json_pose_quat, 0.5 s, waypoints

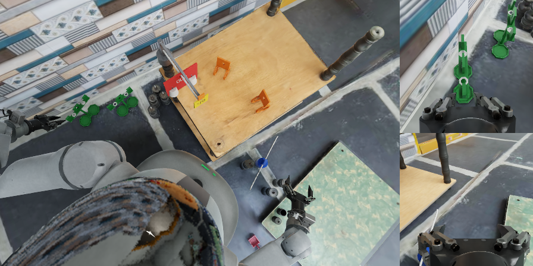R 427 -328 240, 79 23 -57, 26 -97 -2, 97. L -111 736 188, 50 9 -86, 17 -99 0, 31. Camera 128 8 1257, 16 14 -98, 67 -75 0
{"right": {"position": [0.427, -0.328, 0.240], "rotation": [0.071, -0.878, -0.112, -0.460], "gripper": 0.097}, "left": {"position": [-0.111, 0.736, 0.188], "rotation": [0.025, -0.961, -0.083, -0.264], "gripper": 0.031}}

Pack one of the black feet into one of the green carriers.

{"left": {"position": [-0.052, 0.669, 0.218], "rotation": [0.015, -0.939, -0.064, -0.338], "gripper": 0.043}}
